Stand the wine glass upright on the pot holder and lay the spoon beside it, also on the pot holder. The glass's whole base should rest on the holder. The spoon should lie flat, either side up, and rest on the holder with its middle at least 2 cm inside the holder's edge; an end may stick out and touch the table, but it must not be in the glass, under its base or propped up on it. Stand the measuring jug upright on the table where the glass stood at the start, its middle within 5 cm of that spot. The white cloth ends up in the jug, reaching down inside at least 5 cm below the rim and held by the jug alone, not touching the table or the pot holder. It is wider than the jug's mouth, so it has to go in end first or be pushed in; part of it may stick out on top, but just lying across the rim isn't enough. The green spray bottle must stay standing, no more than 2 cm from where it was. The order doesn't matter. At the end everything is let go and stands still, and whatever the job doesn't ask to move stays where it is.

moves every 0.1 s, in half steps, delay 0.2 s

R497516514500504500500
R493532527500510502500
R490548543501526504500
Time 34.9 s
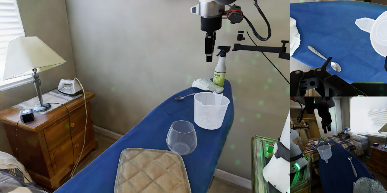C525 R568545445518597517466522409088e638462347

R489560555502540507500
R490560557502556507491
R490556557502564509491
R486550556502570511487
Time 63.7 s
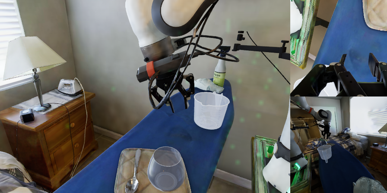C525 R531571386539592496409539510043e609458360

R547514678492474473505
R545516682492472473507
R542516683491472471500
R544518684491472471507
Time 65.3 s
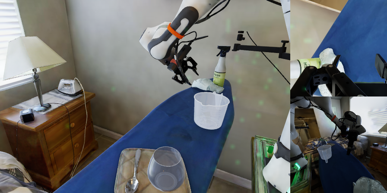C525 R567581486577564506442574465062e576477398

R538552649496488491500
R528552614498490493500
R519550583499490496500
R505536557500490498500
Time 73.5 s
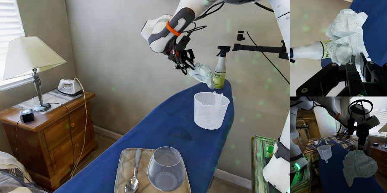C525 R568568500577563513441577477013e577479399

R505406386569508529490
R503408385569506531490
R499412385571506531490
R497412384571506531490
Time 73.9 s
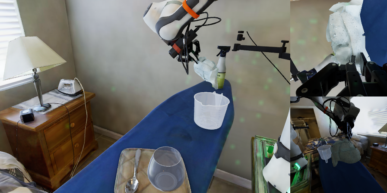C525 R566555481571566524431572507013e592464382

R497414384571508531490
R501414385571508531490
R504416384571510530490
R503418385573510530490
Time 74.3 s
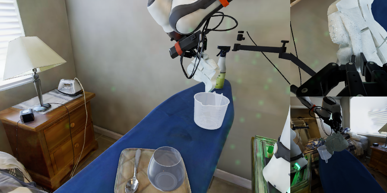C525 R564546461563566540423554532013e610458366

R502422383573512530490
R500424383573512530490
R497434378566510526490
R494446371556508524490
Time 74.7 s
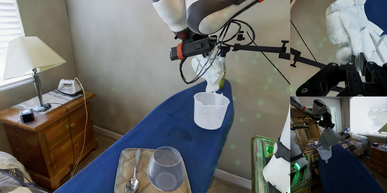C525 R564539440558559556420529553013e625459355

R493470385541506518490
R492488405527504515490
R492502447516502510490
R491510477511502507490
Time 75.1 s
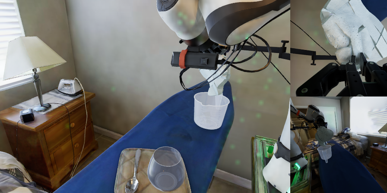C525 R564536419556549567421506561013e633461348

R490500498507500504490
R485490504
R480484505
R476482506
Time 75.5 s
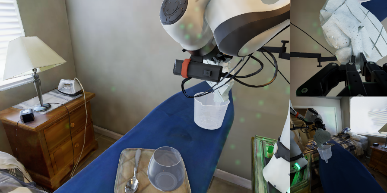C525 R565539414556547568422502563013e634461347

R476482506
R476482506
R476482506
R476480506
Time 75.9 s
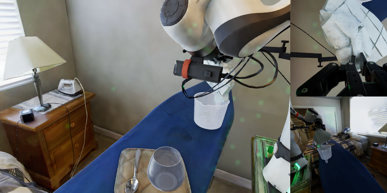C525 R566540414556547568422502563013e634461347

R476482506
R478482507
R480484505
R482486506
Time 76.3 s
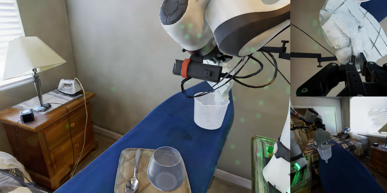C525 R565539414556547568422501563013e634461347

R482486506
R482486508
R482486508
R482486508
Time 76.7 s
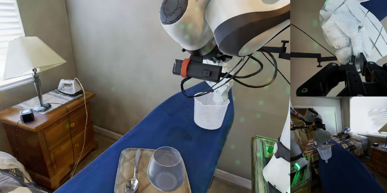C525 R565539414556547568422501563013e634461347

R482486508
R482486508
R484488506
R490490508
R494494507
R497496505
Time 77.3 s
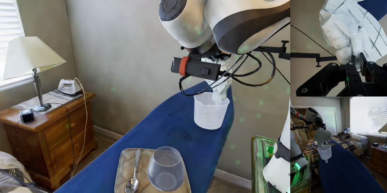C525 R563538414555547569422500562013e634461347

R499498506
R499498506
R499498504
R499498504
R499498504
R497508520503500497490
R494518534505500495490
R494540532511500488490
R499560522518502486490
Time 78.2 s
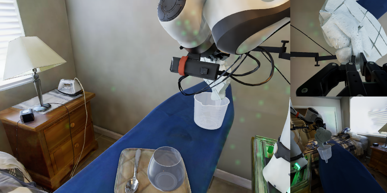C525 R562537415554546570421500562013e632461347

R502576507518502486490
R505584497515500487490
R506584493510500492490
R508582494505500495490
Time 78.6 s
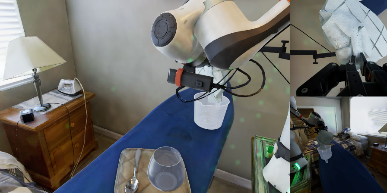C525 R561545417557538572422500562013e623459349

R509578496
R510578500
R510570502
R509562504
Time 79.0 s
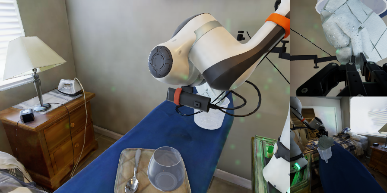C525 R561557416558535573421501562013e613458353

R509542504
R509524504
R509512504
R509504504
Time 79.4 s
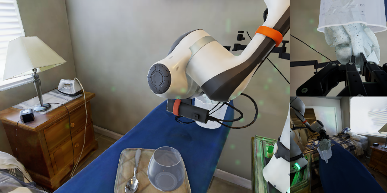C525 R561565415558535573422501562013e606458356

R509502504
R508502502
R508500502
R508500502
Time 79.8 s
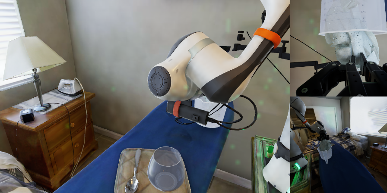C525 R561566416559534573422501562013e605458356

R508500502
R508500502
R508500502
R506500501
R504500501
R504498501
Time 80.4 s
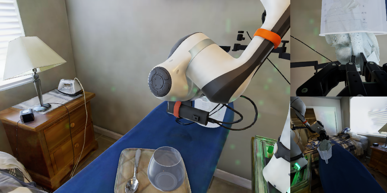C525 R562566416559534573422501562013e605458356

hold
hold
hold
R502496500
R502496500
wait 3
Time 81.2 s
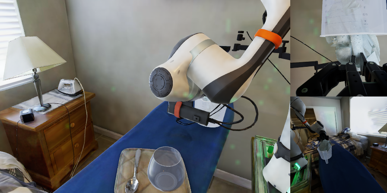C525 R562566416558534574422500562013e605458356

hold
hold
hold
hold
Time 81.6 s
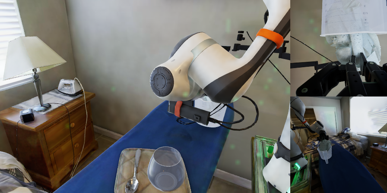C525 R562566416558534574421500562013e606458356

R496504493
R493508488
R492512484
R490514481
R494514484500502500530
R496514485500504500530
R497514487500504500529
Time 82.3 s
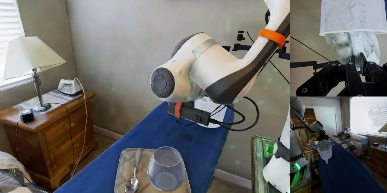C525 R561566415557534575420500561013e606458355

R497514487498504500519
R497514489498504500509
R497512489
R497512489
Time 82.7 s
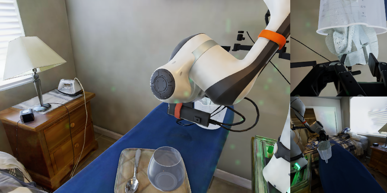C525 R561566415557534575420500560043e606458355

R497512489
R497512489
R497512489
R497512489
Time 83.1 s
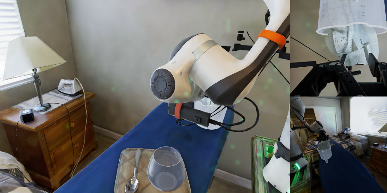C525 R561566415557534575420500560042e606458355

R497508489
R485494478
R476476470
R466454455
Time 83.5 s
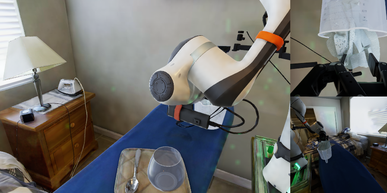C525 R561568414557535574421500561042e604459356

R460434445
R473412460491502504500
R488396483481502510500
R513390513466500523500
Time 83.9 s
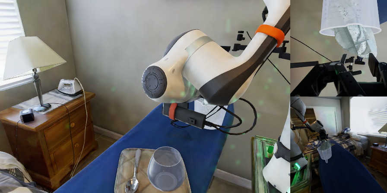C525 R557565409557536574421499561042e604459356

R537390536455500532500
R552406550449498541508
R563426556446494546508
R570454560443492548509
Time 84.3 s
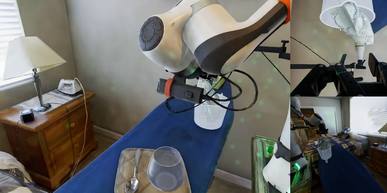C525 R554551409555552565423501564043e620459351

R572474561443492548500
R572494561443492548506
R570506560443492548500
R564520557446492546507
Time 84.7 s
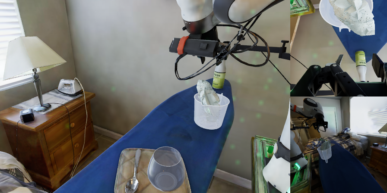C525 R562542419539580546423502564053e644465347

R561530556446494546500
R556542551446494546500
R550548549446494546500
R544554546446494546500
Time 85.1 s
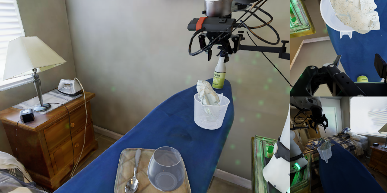C525 R571544430518596520422502563060e656471347

R539554544446494546500
R535564543446496545500
R530574544446496543500e472476580
R520586538457496533500
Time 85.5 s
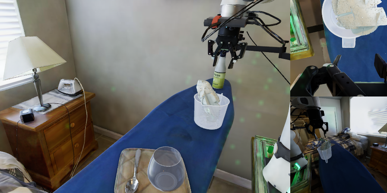C525 R579553436493599492421500562060e661473352

R511596531468494523500
R498582516481494510500
R491564502489494503500
R488536497496496499500
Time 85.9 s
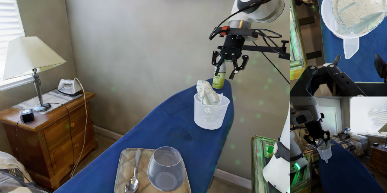C525 R583566441475592471421498562060e659471361

R491520496
R495510495
R496506493
R496506493
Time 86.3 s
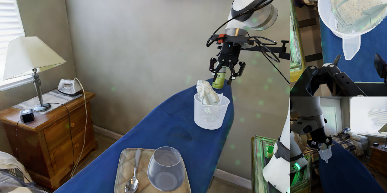C525 R582571442476592468421500561060e655468365

R496506493
R496506493
R496506493
R496506493
R498506493
R498504493
R499504496
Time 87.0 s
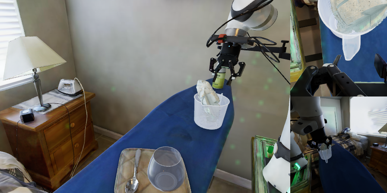C525 R582571442476592468421500561060e655468365

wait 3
R497514489
R495526478
R489544470
R487556470
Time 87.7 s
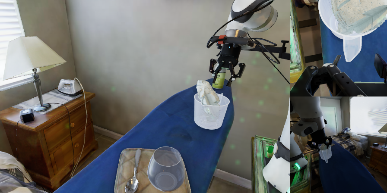C525 R582573441475591468420500560060e655468365

R488556474
R491550479
R495534488
R499518496
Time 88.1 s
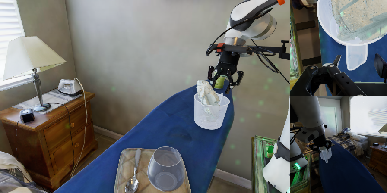C525 R580579437474591467421499561060e655468366

R502508500500500498460
R503502503500500498460
R503502503500500498460
R503502503500500498460
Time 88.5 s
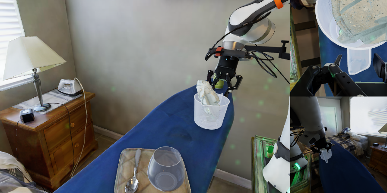C525 R579583435474591467421500561052e654468367

R503502503500500498464
R503502503500500498468
R503502503500500498468
R503502503500500498468
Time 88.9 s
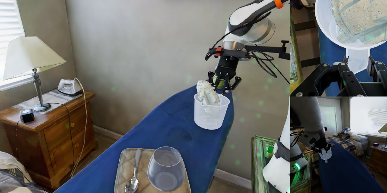C525 R579583435474591467421500561033e654468367

R503502503
R503502503
R503502503
R503502503
R503480503
R503458503
R483426486500488498490
R465398467500476498490
R446396450499458498490
R435406439498444500490e503502511
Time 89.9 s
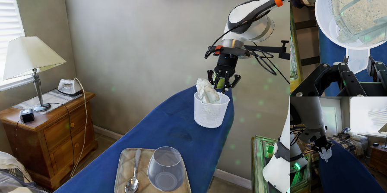C525 R578581436476591467420500559033e654468367

R428426433496434501490
R428442431496428501490
R430454434494426499490
R431462436495424497490
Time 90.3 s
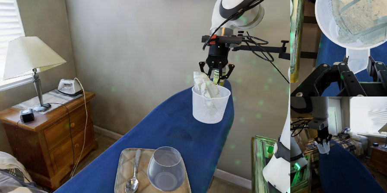C525 R569570429486592464407501537033e654468368

R430470440495424497490
R430474440495424495490
R430480442495424495490
R430482442495424495490
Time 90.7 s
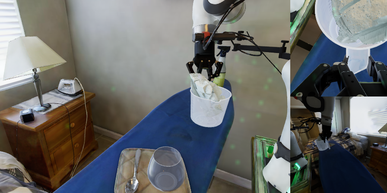C525 R556567418503592461400501495033e646466377

R429488444496424493490
R431492444496424493490e381472490
R431498446496424493490
R431502446496424491490
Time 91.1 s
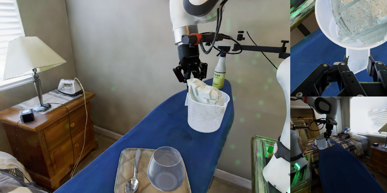C525 R545567409518592466410502457033e632462381

R429512446498426491490
R425518445498426491490
R426536447498440493490
R425554451498452493490
